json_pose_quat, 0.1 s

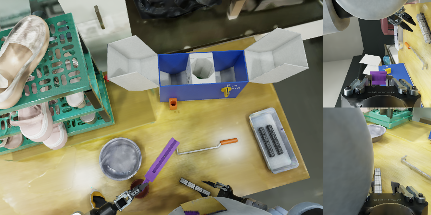R 133 -76 52, 55 61 -57, 73 -68 -1, 38. L 193 123 201, 35 -94 0, 13 4 -99, 30. Camera 170 71 1178, 26 -7 -96, -26 -97 0
{"right": {"position": [0.133, -0.076, 0.052], "rotation": [0.191, -0.813, -0.352, -0.423], "gripper": 0.038}, "left": {"position": [0.193, 0.123, 0.201], "rotation": [0.172, -0.077, 0.701, -0.688], "gripper": 0.030}}

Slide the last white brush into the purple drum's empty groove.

{"right": {"position": [0.132, -0.071, 0.050], "rotation": [0.192, -0.808, -0.359, -0.425]}, "left": {"rotation": [0.172, -0.078, 0.701, -0.688], "gripper": 0.000}}
